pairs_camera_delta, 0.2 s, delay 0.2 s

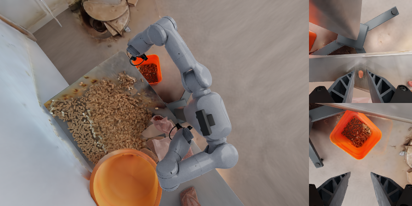R -101 -381 1238, 8 -13 99, -74 -67 -3, 32. L 206 215 1229, 8 0 100, 57 82 -4, 18. Camera 1255, 0 -4 -100

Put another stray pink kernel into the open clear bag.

R: position x=+0 y=+0 z=+0 rotation rx=+0.0 ry=-0.1 rz=+0.0 grip=+1 | L: position x=+2 y=+0 z=+4 rotation rx=+0.0 ry=+0.0 rz=+0.1 grip=-18
